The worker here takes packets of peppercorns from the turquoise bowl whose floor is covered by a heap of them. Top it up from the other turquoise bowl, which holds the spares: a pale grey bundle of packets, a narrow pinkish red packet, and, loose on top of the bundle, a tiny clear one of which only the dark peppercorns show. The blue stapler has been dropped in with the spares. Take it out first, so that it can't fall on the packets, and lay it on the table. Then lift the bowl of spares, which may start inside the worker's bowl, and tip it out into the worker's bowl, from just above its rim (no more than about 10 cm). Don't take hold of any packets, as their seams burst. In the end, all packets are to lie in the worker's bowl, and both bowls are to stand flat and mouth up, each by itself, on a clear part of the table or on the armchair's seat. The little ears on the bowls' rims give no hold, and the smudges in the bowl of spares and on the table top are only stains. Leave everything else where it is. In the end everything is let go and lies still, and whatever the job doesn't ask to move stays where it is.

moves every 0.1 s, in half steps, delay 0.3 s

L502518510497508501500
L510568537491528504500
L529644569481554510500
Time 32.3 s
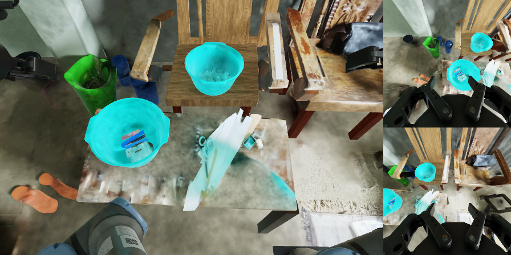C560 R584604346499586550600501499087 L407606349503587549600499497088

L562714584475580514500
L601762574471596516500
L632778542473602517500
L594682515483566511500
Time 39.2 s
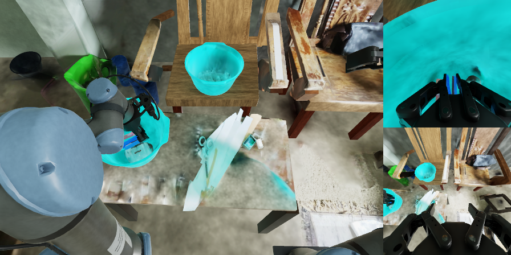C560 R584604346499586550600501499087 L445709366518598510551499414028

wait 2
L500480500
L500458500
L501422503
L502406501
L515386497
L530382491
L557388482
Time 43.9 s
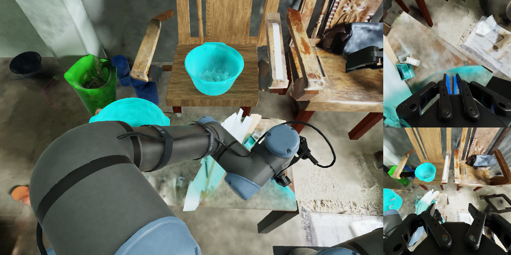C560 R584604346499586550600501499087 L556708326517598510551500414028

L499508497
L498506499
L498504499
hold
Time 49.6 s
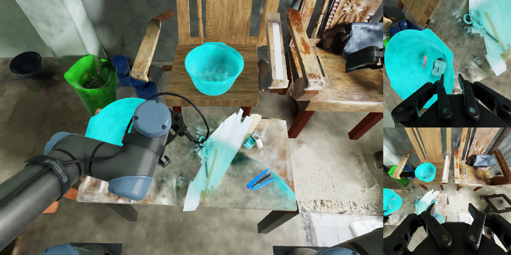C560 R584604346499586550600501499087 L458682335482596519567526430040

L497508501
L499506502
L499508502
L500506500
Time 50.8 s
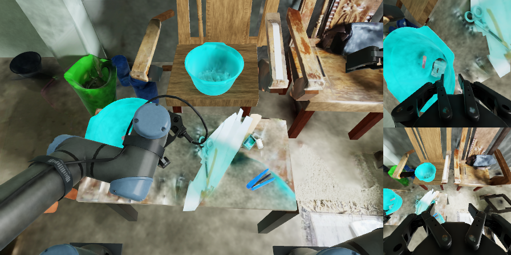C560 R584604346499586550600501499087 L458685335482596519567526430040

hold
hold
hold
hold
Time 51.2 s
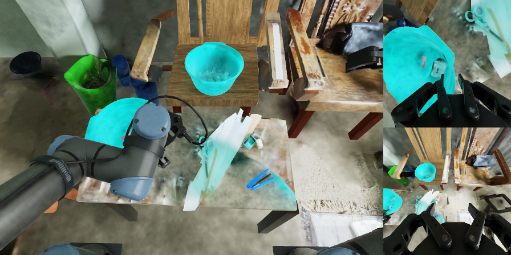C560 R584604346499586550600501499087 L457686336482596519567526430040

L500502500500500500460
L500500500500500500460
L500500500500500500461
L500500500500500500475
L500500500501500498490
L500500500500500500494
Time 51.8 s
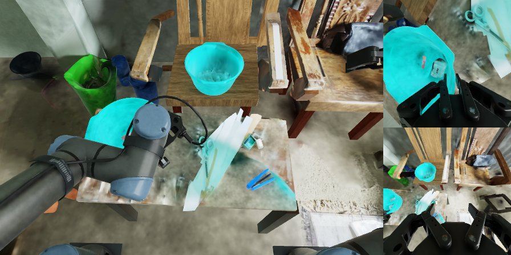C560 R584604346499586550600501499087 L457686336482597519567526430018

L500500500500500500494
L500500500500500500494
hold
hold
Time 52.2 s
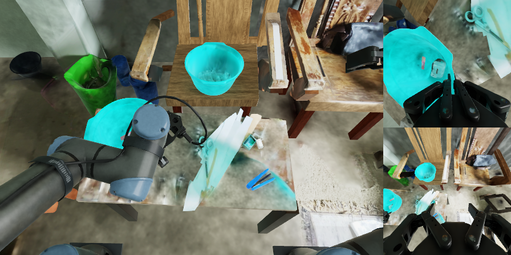C560 R584604346499586550600501499087 L457686336482596519567526430006

hold
hold
L501484498
L501466498
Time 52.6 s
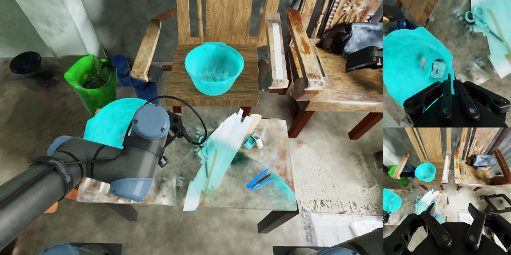C560 R584604346499586550600501499087 L457686336482596519567526430006

L510444515499496497495
L516434533503494495495
L535430559505488487495
L541432572507484479495
L549432582507478474495
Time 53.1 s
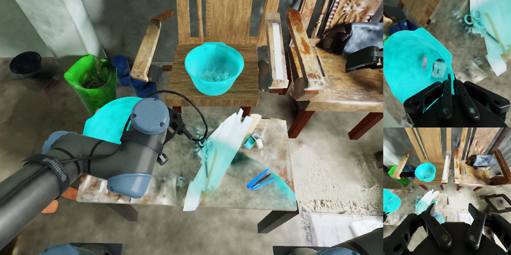C560 R584604346499586550600501499087 L458680337483597519568525431006

L548434582507478474495
L545440573507482479495
L540446566505486482495
L522468539503492490495
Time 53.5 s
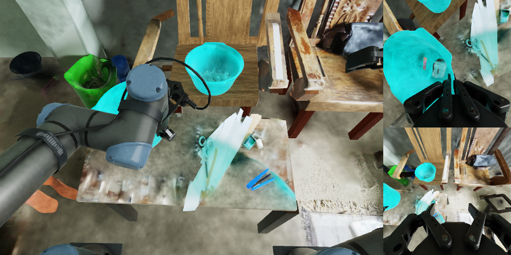C560 R584604346499586550600501499087 L466668349493598521577518439006

L508486520
hold
hold
hold
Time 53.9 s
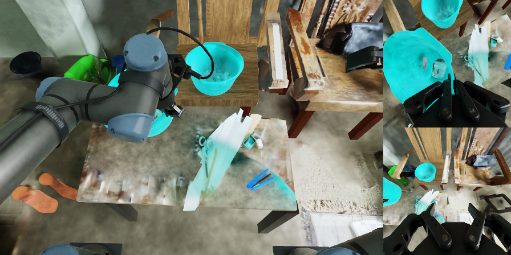C560 R584604346499586550600501499087 L472660359501597523583512446006

hold
L505496512501498498495
L519486537505492494495
L540472578512482486495
L562458618516474479495
L580450653519466472495
L595446676521462464495
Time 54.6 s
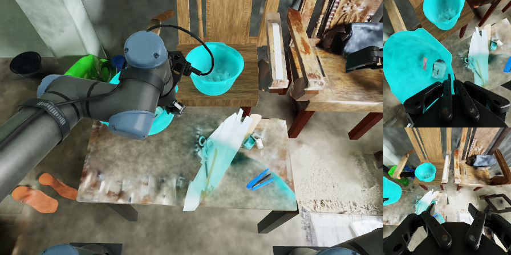C560 R584604346499586550600501499087 L474659363502597525585511449006

L606446689522460458495
L615448694521460452495
L619454694517460450495
L620462685516462448495
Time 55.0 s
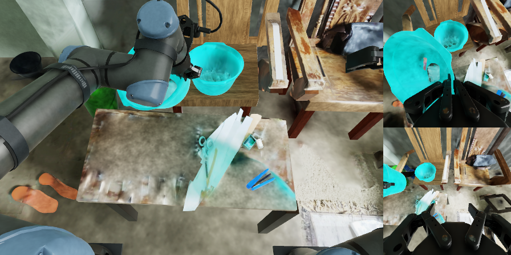C560 R584604346499586550600501499087 L488650390513592538595499469006

L615470669514466448495
L608478647510472451495
L595486625508478455495
L578492600506482463495
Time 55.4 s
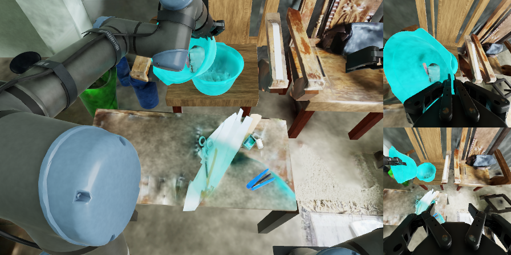C560 R584604346499586550600501499087 L509642424529580553595471491006

L559496572504488471495
L538498543500492482495
L518500518500498491495
L505500503
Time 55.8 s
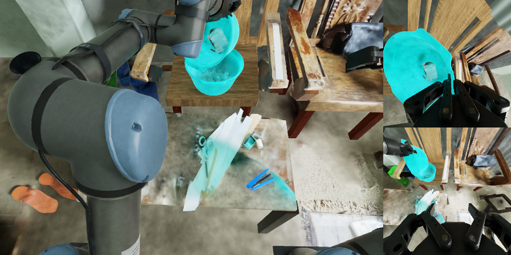C560 R584604346499586550600501499087 L525640446541567562585447502006

hold
hold
hold
hold
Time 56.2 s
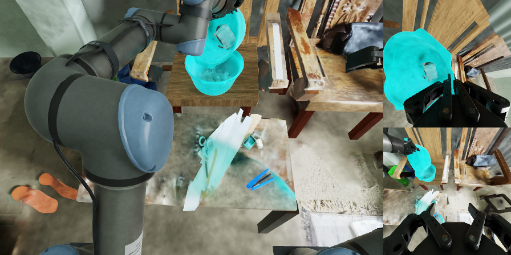C560 R584604346499586550600501499087 L528639450544565563581442503006

L502498501508500493495
L502498501514500487495
L501498503521500477495
L499500502522500475495
L499502502526498473495
L502502501526498473495
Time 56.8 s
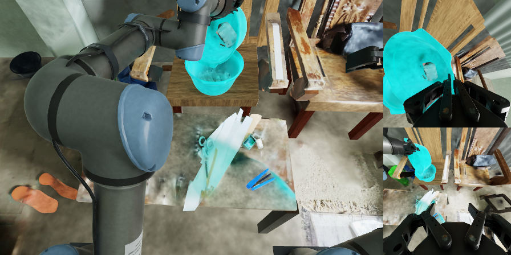C560 R584604346499586550600501499087 L529639450547558566578438500006

L502502501526500473495
L500502500522500475495
L499502502520500479495
L499502502518500478495
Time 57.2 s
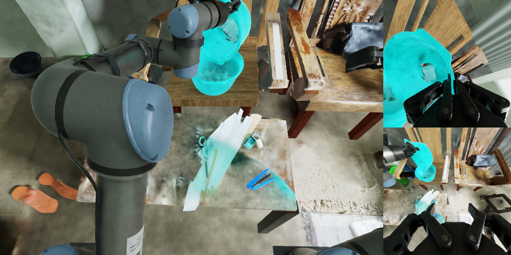C560 R584604346499586550600501499087 L529638450555538575567426489006

L499502502520500479495
L499500502520500479495
L501500503520500479495
L501498503520500479495
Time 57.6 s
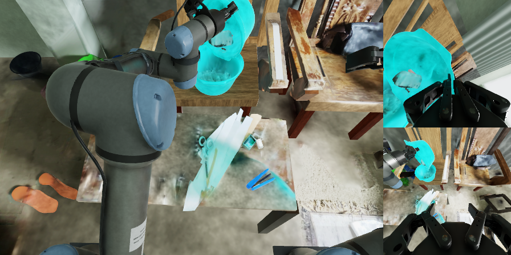C560 R584604346499586550600501499087 L529638450559520578555420479006

L500500500517500480495
L500500500516500483495
L500502500510500489495
L501500503505500496495
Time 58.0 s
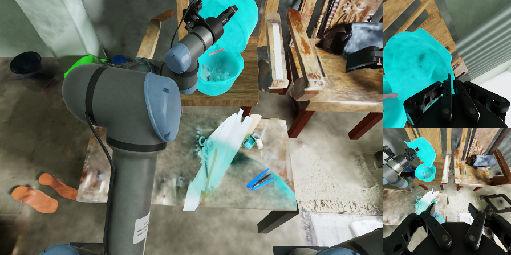C560 R584604346499586550600501499087 L529638450560502580545416468006

hold
hold
hold
hold
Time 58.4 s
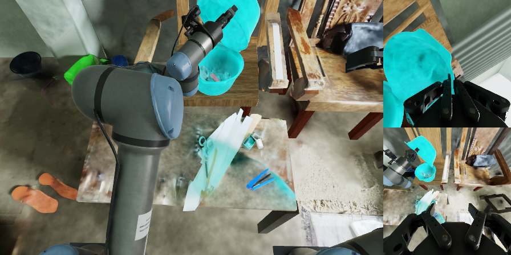C560 R584604346499586550600501499087 L529638450560494580540416463006

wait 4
L497500501497498505495
L494498503496496512495
L489494503492494519495
L486488501492494523495
L483490498488492527495
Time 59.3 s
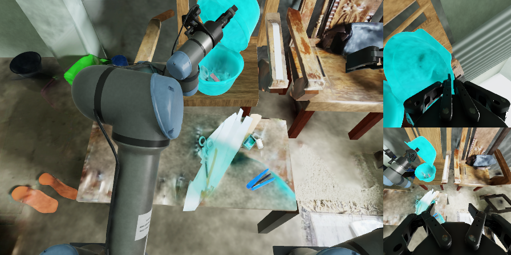C560 R584604346499586550600501499087 L529638450560495580541416465006

L478492491488492532495
L473498483485492537495
L467502473484496544495
L461508462482498547495
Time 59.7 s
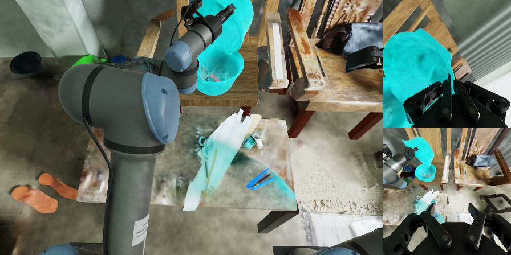C560 R584604346499586550600501499087 L526637451556509582555421472006

L457512448478500550495
L451518434477502551495
L446524417476506555495
L440530403476510555495
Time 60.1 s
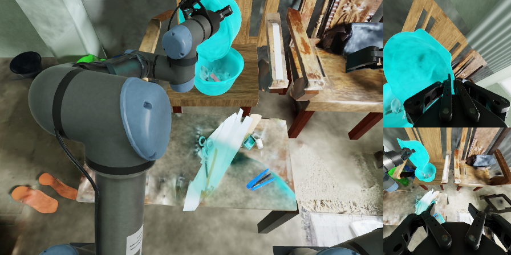C560 R584604346499586550600501499087 L520639446548533581575436481006

L436532390474514554495
L433534379472518553495
L429536368470520552495
L428538363471522550495
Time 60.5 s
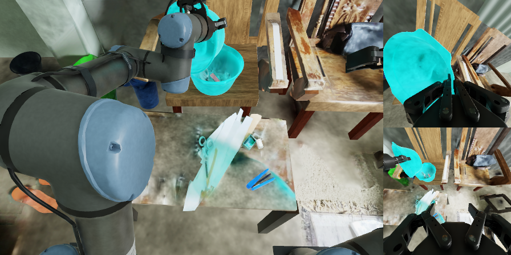C560 R584604346499586550600501499087 L510644431536559572592462486006

L429536361471524546495
L430534362471526541495
L433530365471526537495
L436528372473524533495
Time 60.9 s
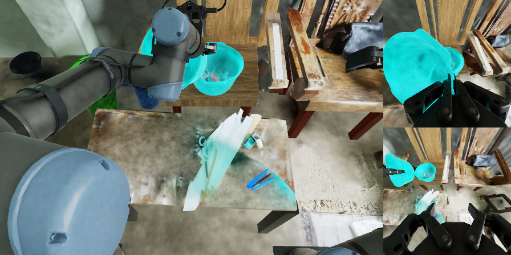C560 R584604346499586550600501499087 L498651408521580556597490478006

L444524383475524530495
L452520398480520526495
L461516416484518518495
L469512439488512514495
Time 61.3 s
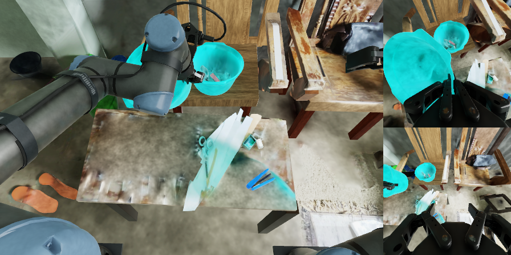C560 R584604346499586550600501499087 L486657384508592538593507463006

L480506460492508507495
L490502484
L497500494
hold
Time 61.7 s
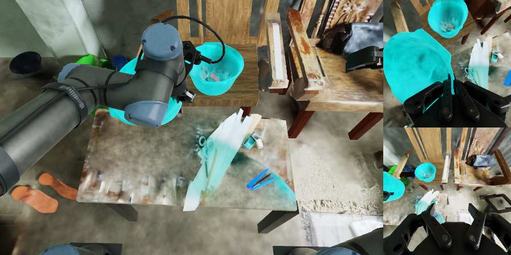C560 R584604346499586550600501499087 L479660370501596528587513453006

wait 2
L479532466496502512495
L434598393488510532495
L393650326480516551495
L393632333482516547495
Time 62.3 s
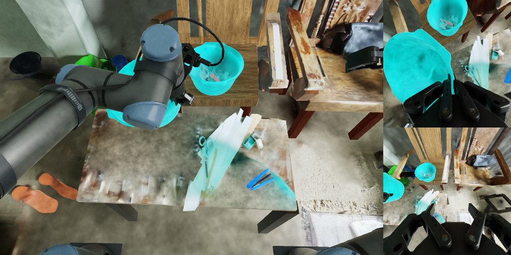C560 R584604346499586550600501499087 L478660368500596527587513452006

L442566408490508527495
L484516476498504508495
hold
hold
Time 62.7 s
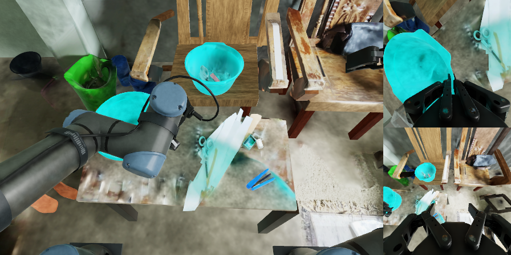C560 R584604346499586550600501499087 L462682343477596518577529443006

hold
hold
L500502500
L500504500
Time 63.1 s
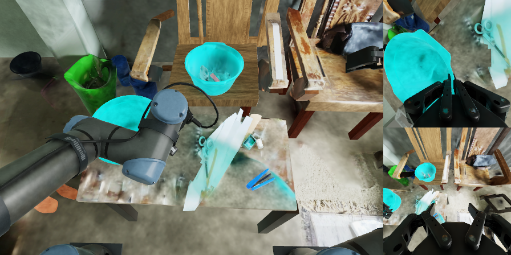C560 R584604346499586550600501499087 L462682342476595518576530442006

L500506500
L500506500
L500506500
L498506499
L498506499
L498506499
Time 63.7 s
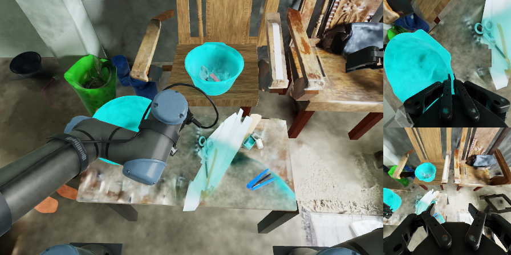C560 R584604346499586550600501499087 L462683342476595518576530442006

L500506500
L501506498
L500506500
L500506500
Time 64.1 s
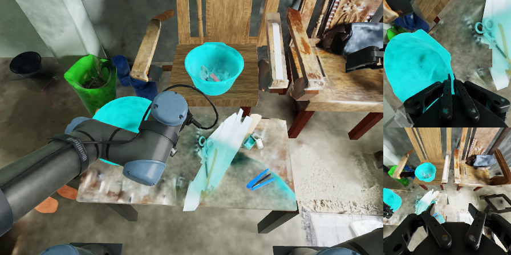C560 R584604346499586550600501499087 L461684342476595518576530442006

L500506500
L501506498
L501506498
L500506500
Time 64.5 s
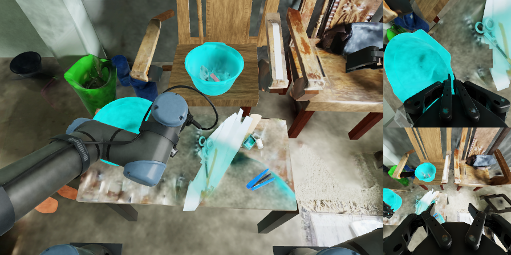C560 R584604346499586550600501499087 L461685342476595518576530442006

L498508499
L498508499
L500500500
L500500500
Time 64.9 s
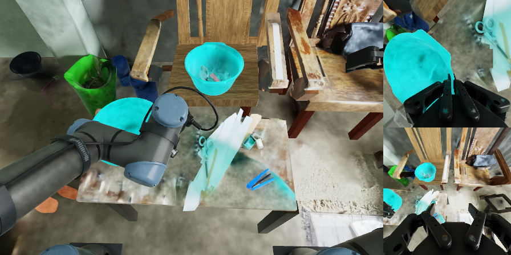C560 R584604346499586550600501499087 L462686342476595518576530442006

L501498498
L501498498
L501496498
L500496500
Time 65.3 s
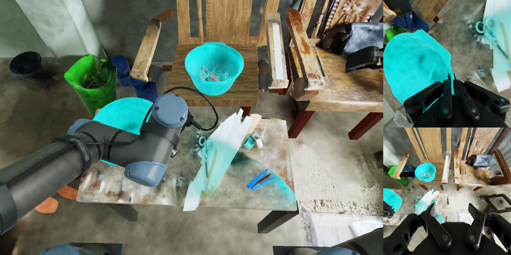C560 R584604346499586550600501499087 L462686342476595518576530442006

L502496501
L502496501
hold
L500498500503500499535
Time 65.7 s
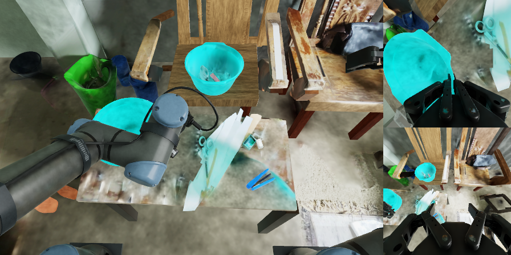C560 R584604346499586550600501499087 L462686341475595517576530442006

L500498500500500500535
L500498500500500500535
L500500500500500500524
L503488499500500500512
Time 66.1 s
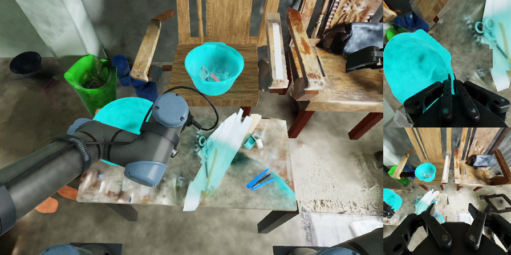C560 R584604346499586550600501499087 L462686342476595518576530443011

L506476497
L511452492
L514440491
L516426490
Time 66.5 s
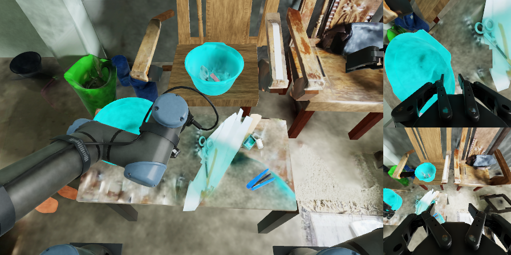C560 R584604346499586550600501499087 L462685342476595518576530442040

L517420489
L516426490
L514434491
L509464496
